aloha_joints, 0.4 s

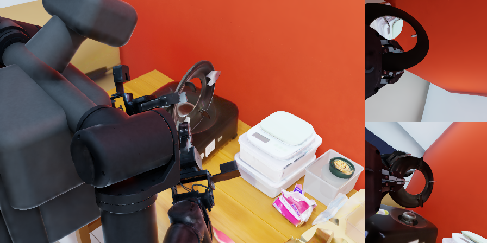R joints 9 -17 31 -98 -78 13 38, 354 54 234, 50 77 39, 47 14 -87, 2. L joints 29 9 -3 -124 45 9 -43, 357 79 318, 63 -68 38, -75 -41 51, 52. Camera -236 -645 973, 50 60 -62, 77 -64 0
[0.500, 0.152, -0.051, -2.162, 0.790, 0.161, -0.746, 0.49, 0.165, -0.290, 0.541, -1.710, -1.366, 0.224, 0.671, 0.02]

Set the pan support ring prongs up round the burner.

[0.500, 0.152, -0.051, -2.162, 0.790, 0.161, -0.746, 0.17, 0.165, -0.290, 0.541, -1.710, -1.362, 0.221, 0.673, 0.00]
